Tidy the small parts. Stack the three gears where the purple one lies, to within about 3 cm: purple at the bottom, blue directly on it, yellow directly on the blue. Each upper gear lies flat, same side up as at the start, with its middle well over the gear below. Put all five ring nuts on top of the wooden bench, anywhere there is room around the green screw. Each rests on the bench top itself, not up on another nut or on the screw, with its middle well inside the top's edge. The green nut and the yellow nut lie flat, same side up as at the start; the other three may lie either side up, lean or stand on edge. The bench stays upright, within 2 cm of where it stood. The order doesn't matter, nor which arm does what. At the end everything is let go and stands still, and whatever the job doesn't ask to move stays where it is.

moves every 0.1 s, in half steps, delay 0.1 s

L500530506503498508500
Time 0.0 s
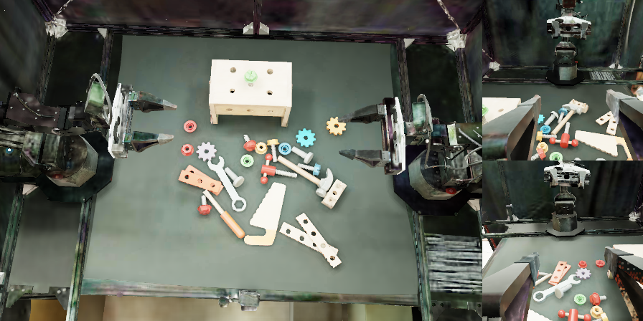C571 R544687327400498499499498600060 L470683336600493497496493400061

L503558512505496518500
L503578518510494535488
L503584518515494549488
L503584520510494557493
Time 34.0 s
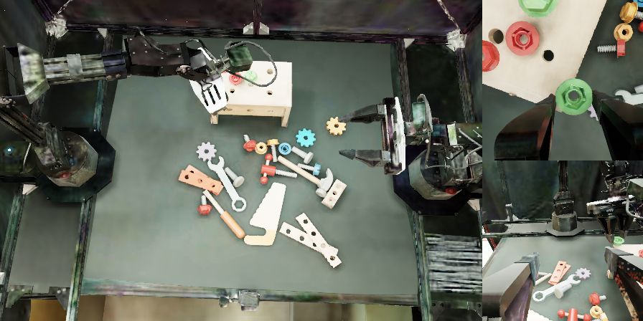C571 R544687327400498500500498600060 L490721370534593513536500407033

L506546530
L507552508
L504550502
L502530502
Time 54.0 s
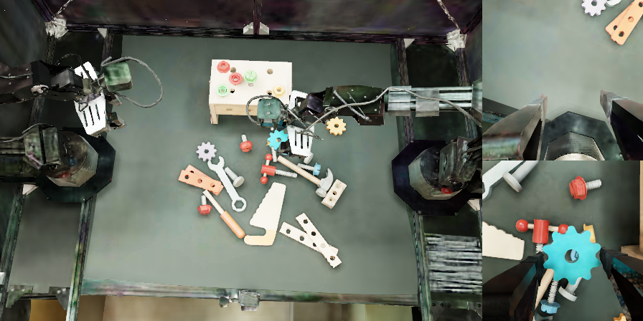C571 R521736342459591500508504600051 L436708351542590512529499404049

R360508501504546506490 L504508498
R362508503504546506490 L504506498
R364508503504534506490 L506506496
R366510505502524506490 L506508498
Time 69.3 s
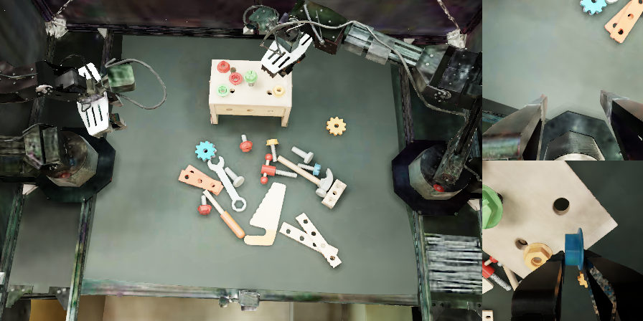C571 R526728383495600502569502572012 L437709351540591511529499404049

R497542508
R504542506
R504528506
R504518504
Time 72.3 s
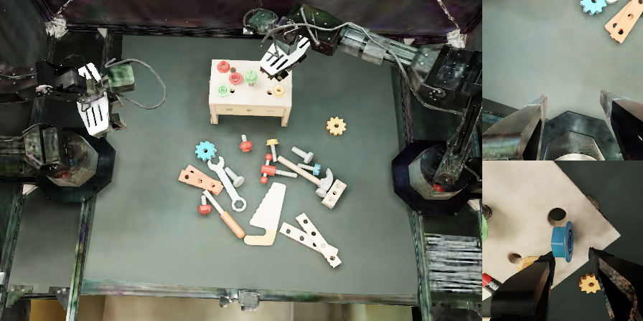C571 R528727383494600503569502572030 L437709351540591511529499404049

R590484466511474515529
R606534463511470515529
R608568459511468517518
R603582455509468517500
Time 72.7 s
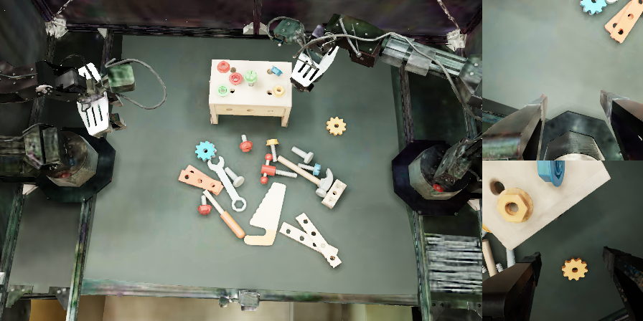C571 R543728377486599506555502583057 L437709351540591511529499404049

R601590449507478514500
R599592445503490510500
R587584450
R577576457
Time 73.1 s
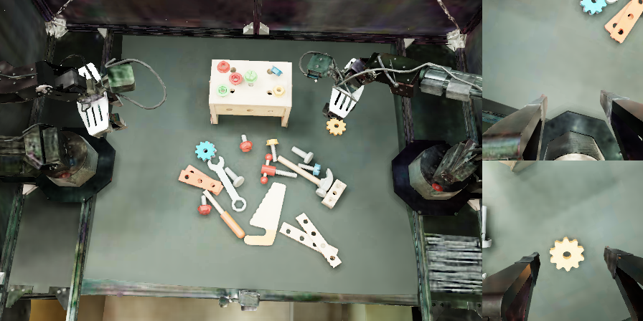C571 R562745366477597508543503590059 L437709351540591511529499404049

R546562475
R521550491
R508532497
R506520500
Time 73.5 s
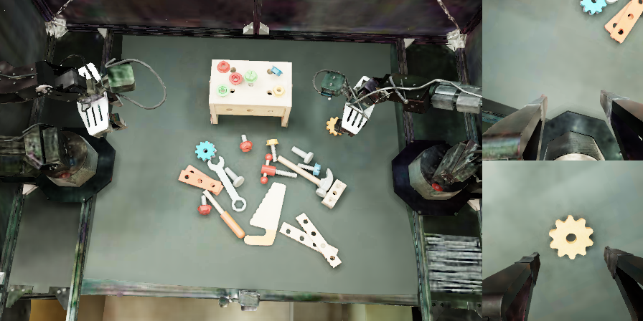C571 R567753363476597509543503590059 L437709351540591511529499404049

R506512502
R504510502
R504510500
R506510500
R506510500
R506510502
R506510500
R506510502
R506510500
R506510502
R506510502
R506510502
R506510500
R506510500
R506510500
R506510500
R506510500
R506510502
R506510500
R506510500
R504510500
R506510502
R506510500
R508524501498500494500
R508536503498500494500
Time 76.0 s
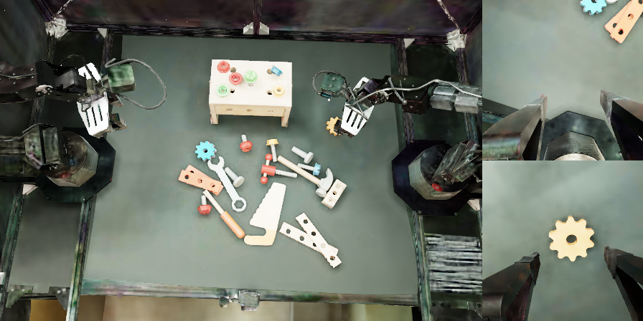C571 R567754363476597508543503590059 L437709351540591511529499404049

R508546503
R508548503
R508544501
R506540502
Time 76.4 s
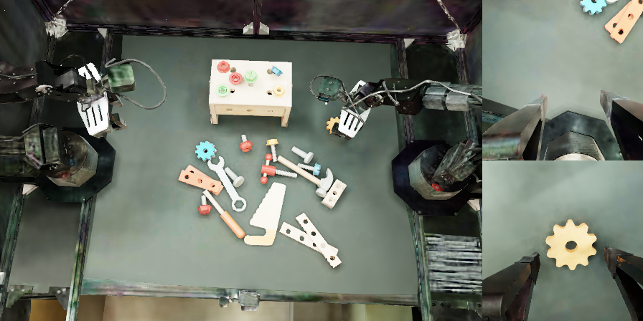C571 R567760363477597508543502590059 L437709351540591511529499404049

R506532500
R508524499
R508520499
R510520499
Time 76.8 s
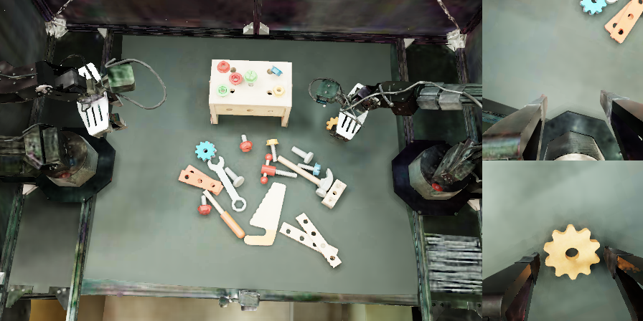C571 R567763363477597508543502590059 L437709351540591511529499404049

R508520499
R510520497
R508516499498502496460
R510512497498502496460
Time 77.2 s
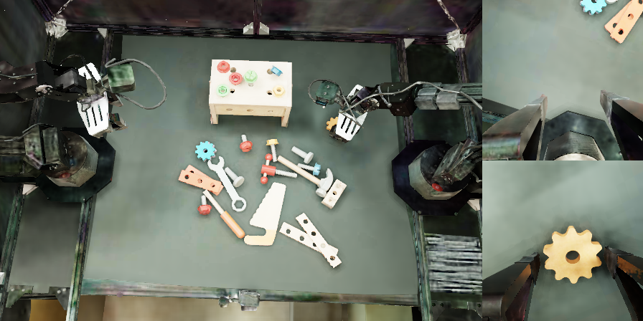C571 R567764363477597508543503590051 L437709351540591511529499404049

R508512499498502496460
R510512499498500496460
R510512499498500496460
R508478497
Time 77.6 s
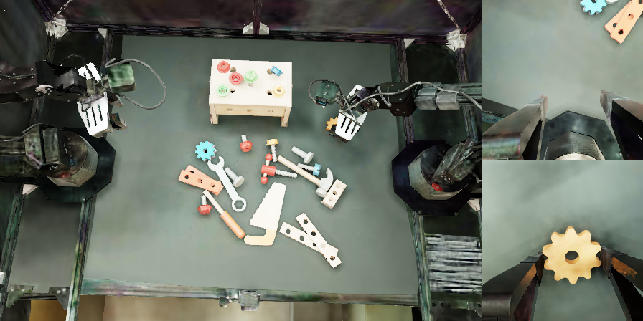C571 R567764363477597508543503590051 L437709351540591511529499404049

R508448495
R466428474500504498490
R419424455
R387436435502502500490
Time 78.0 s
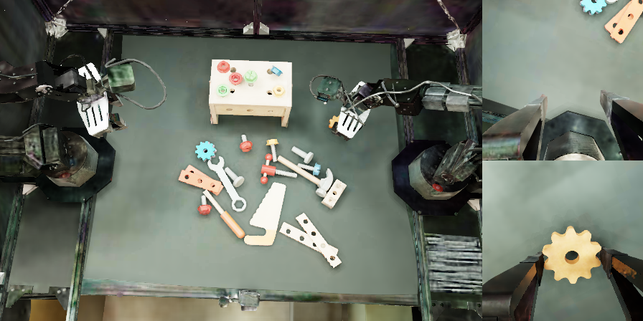C571 R565756360479597508546503589051 L437709351540591511529499404049

R377446434504502500490
R372464436504504500490
R368474437502506500490
R362480445502506500490
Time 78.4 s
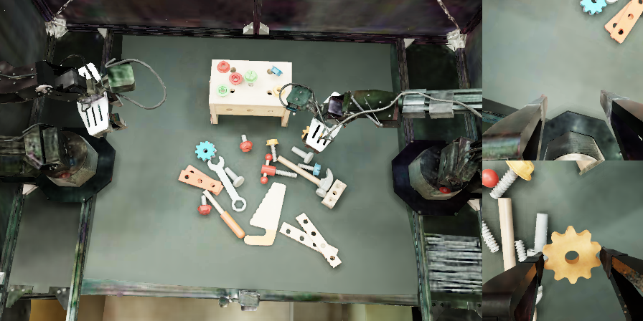C571 R543747348478597509550503587051 L437709351540591511529499404049

R358486451502506500490
R354488468502508502490
R350490480502508502490
R349492496502508502490
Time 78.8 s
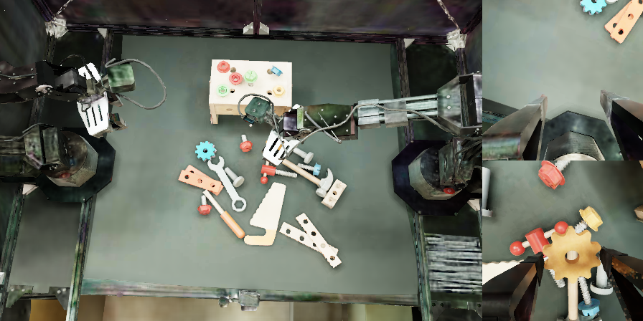C571 R519745340479597511554503584051 L437709351540591511529499404049

R348494506502508502490
R349498516502508504490
R351502522502508504490
R373512518500506504490
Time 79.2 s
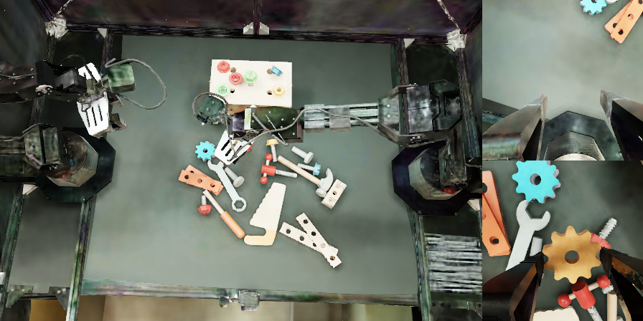C571 R489746342480597512558502581051 L437709351540591511529499404049

R395522519500504504490
R437534516
R469542512
R485530511
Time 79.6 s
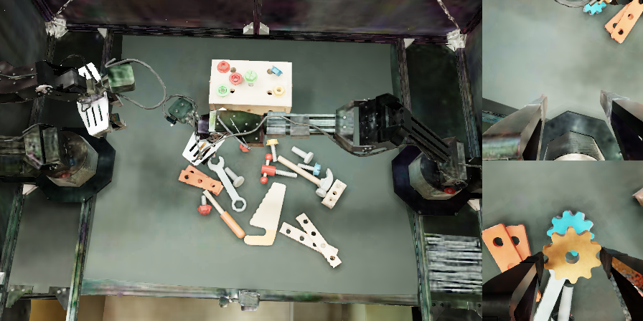C571 R477754343480597512559502580051 L437709351540591511529499404049

R491518511
R499508512
R499500512
R501496510
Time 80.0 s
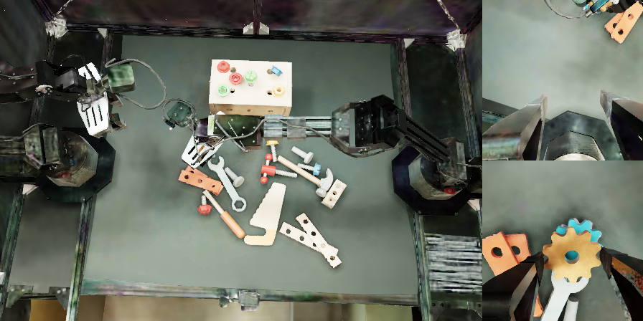C571 R476756343478597512559503581051 L437709351540591511529499404049

R499494512
R499494512
R499494512
R499492512
R499494512
R499494510
R499492510
R501492512
R499492512
R499494510
R499492512
R501494514
R499492512
R499492512
R499494510
R499492512
R499494512
R499494512
R499492512
R499494510
R501492512
R499494510
R501498516
R501506518
R501510520
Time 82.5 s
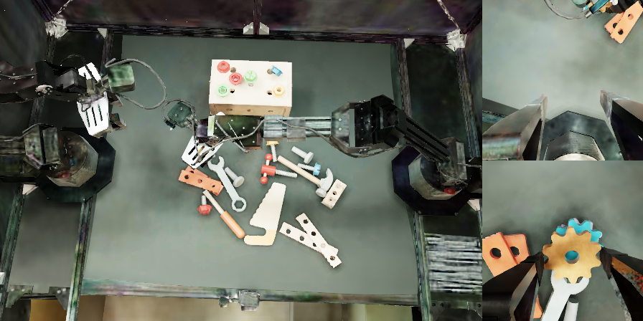C571 R476757343478597512559503581051 L437709351540591511529499404049

R501510520
R501508518
R501500514
R501496512502502502514
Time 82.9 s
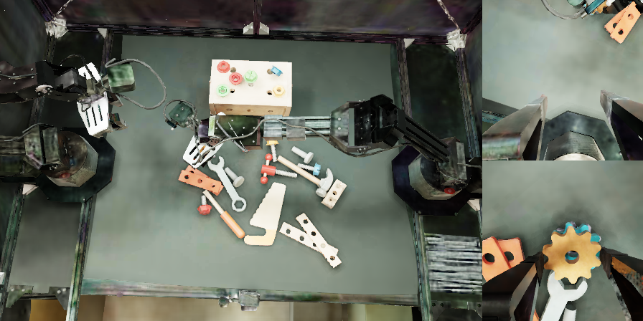C571 R476759344478597512559503581051 L437709351540591511529499404049

R501496512502502502510
R501496512500502500508
R501494510
R499492508
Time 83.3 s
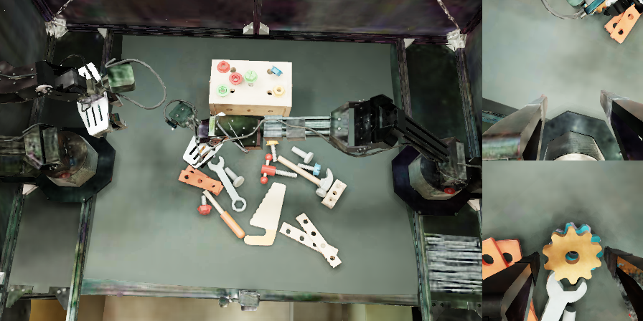C571 R476760344479597512559503581059 L437709351540591511529499404049

R497490512
R495488512
R495456510
R492426507
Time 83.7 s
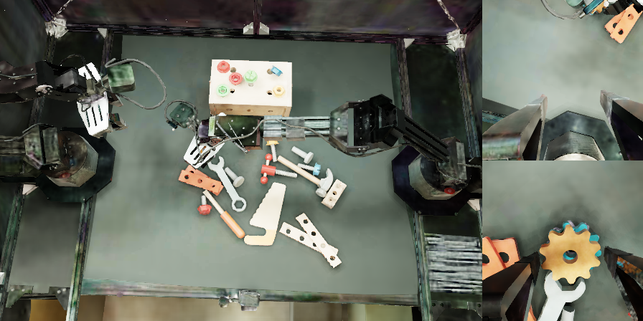C571 R477760344480597512560502580059 L437709351540591511529499404049

R524404498502496504500
R556390492502492506500
R593402486500482506500
R615428482500474504500
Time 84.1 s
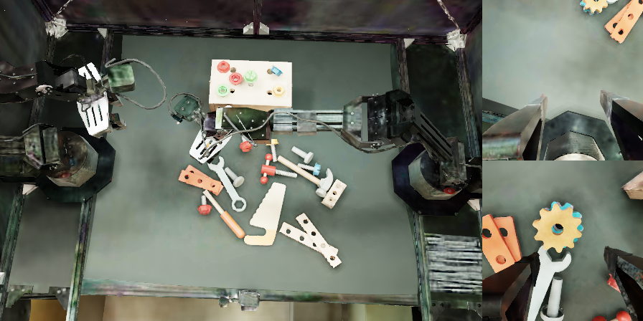C571 R484749343480597512558502582059 L437709351540591511529499404049

R627444478500470504500
R629450477500468504500
R631454477500468504500
R629454479500468502500
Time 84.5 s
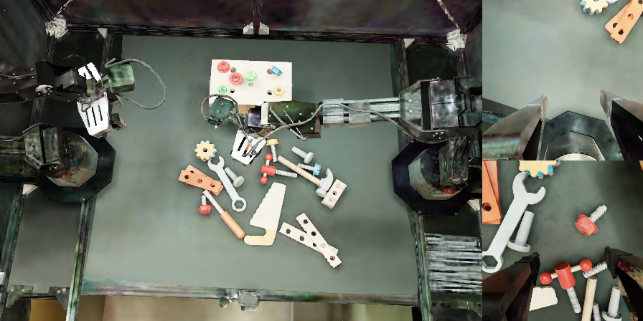C571 R506740340478597508541502591059 L437709351540591511529499404049

R629458481500468502500
R631462483498470502500
R631466487498472500500
R630466489498474500500
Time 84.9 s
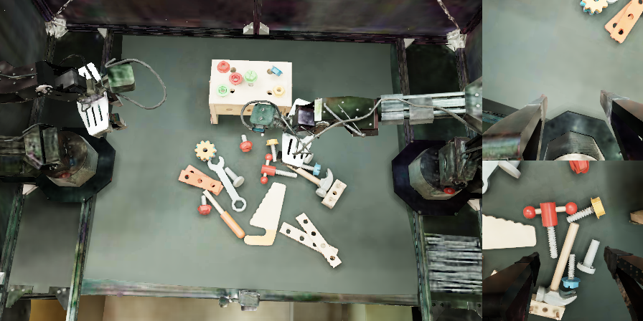C571 R530732336475597503521502598059 L437709351540591511529499404049

R616476492498482498500
R600482495498490498500
R572492497
R552498501500500496500
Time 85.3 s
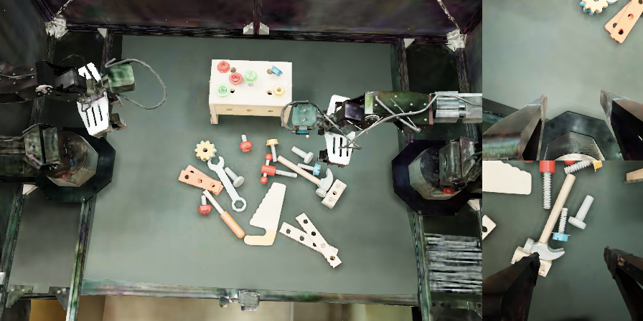C571 R550725334474596500510503599059 L437709351540591511529499404049

R528504500
R514508503
R508510503
R506510504
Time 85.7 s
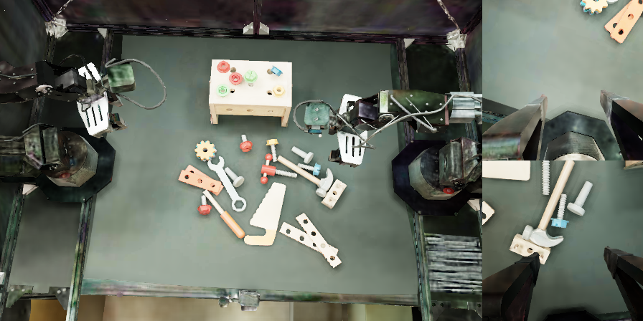C571 R553724334474597500510503599059 L437709351540591511529499404049

R504510502
R504512502
R504512502
R504512502
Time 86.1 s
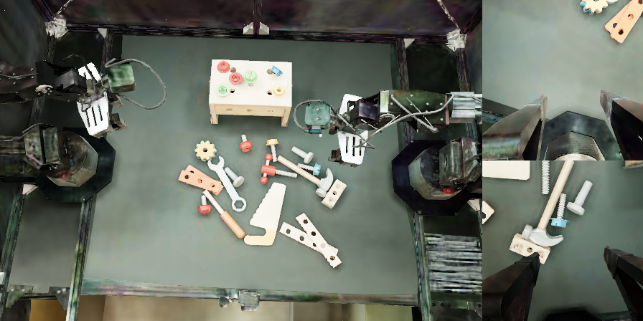C571 R553724334474597500510503599059 L437709351540591511529499404049

R504512502
R504510502
R504510502
R504510502
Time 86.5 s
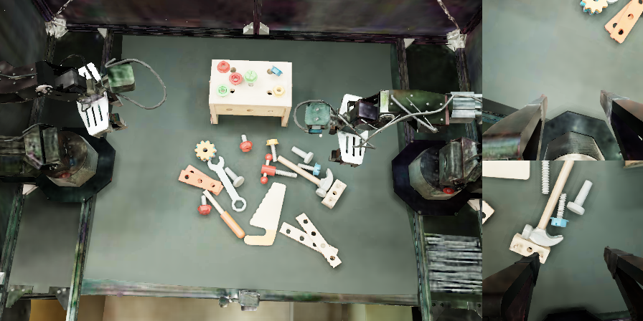C571 R554724334474597500510503599059 L437709351540591511529499404049

R502510504
R502512502
R504510502
R504512502
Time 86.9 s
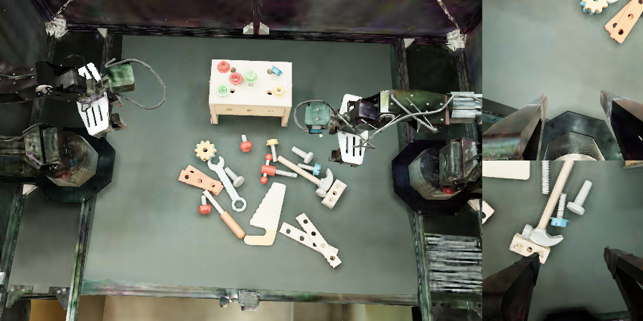C571 R554724334474597500510503599059 L437709351540591511529499404049

R504510504
R504510502
R504510502
R504510502
R504512504
R504510502
R502510502
R500508502
R502508502
R502508502
R502510502
R502508502
R502508502
R500508502
R502510502
R500508502
R502508502
R502508502
R502508502
done
